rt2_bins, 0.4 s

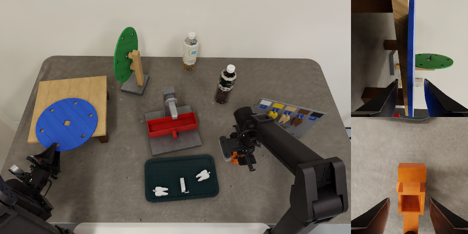R 312 -244 47, -1 0 -100, 98 17 -1, 45. L 307 407 115, 97 -23 -7, 7 -2 100, 30. Camera 1 3 873, 50 -1 -87, 0 -100 1

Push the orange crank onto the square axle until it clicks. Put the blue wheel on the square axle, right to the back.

0 128 128 119 128 128 128 135 128 126 128 127 128 127 172
